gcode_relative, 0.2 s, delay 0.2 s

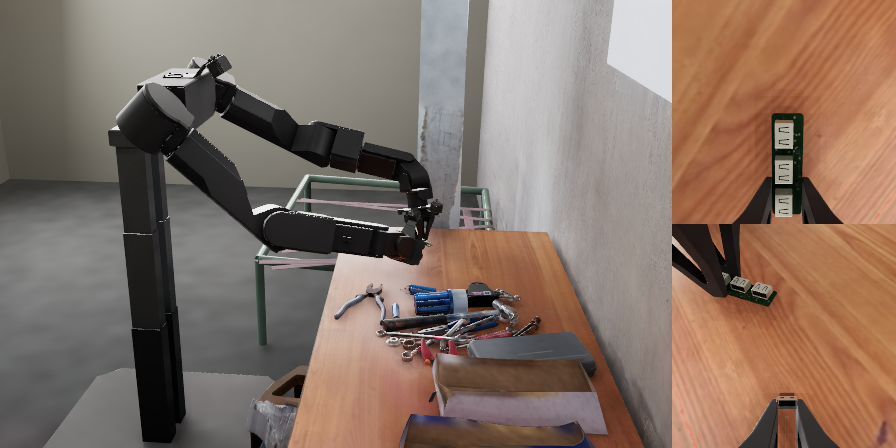R 586 124 22, 43 74 -51, 86 -51 -2, 9. L 596 238 26, 16 -23 -96, -82 -57 0, 15. Camera 583 -1760 794, -11 93 -34, 99 11 0

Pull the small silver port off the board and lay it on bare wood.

T1 G91 G1 X0.1 Y0.2 Z-4.7 A0.1 B-0.1 C-0.2 S0.0
T2 G91 G1 X-0.3 Y0.0 Z-5.4 A0.1 B0.0 C0.3 S0.0
